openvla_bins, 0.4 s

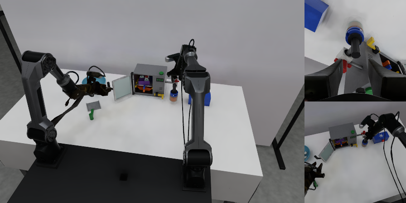R 134 -124 1227, -15 50 85, -90 29 -33, 39. L -248 -74 1212, 54 -11 84, -80 -39 46, 35. Camera 888, 0 -76 -65

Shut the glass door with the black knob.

128 128 128 128 128 128 101 120 120 139 130 126 129 88
